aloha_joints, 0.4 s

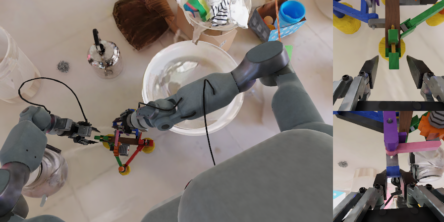R joints 1 66 -75 98 -103 21 -25, 431 154 250, 37 60 -71, -85 52 0, 20. L joints 0 -50 73 -47 -19 -36 62, 449 254 135, -24 -45 -86, -85 52 -3, 47. Camera 110 68 1198, 28 -14 -95, -44 -90 0
[0.006, -0.877, 1.273, -0.816, -0.324, -0.630, 1.078, 0.46, 0.014, 1.153, -1.314, 1.710, -1.797, 0.372, -0.432, 0.20]

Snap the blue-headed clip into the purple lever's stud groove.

[0.026, -0.895, 1.276, -0.797, -0.312, -0.630, 1.055, 0.45, 0.014, 1.153, -1.314, 1.710, -1.797, 0.372, -0.432, 0.00]
